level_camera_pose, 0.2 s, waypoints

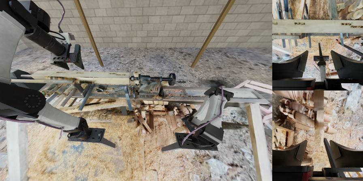R 500 841 240, 47 87 15, 29 0 -96, 87. L -355 241 391, 3 86 50, 100 -2 -3, 87. Camera 564, -2 76 65, 100 2 0
R625710310547587515529500404087 L411560348503586550600498497087

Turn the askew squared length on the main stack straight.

R625711310547587514529500404087
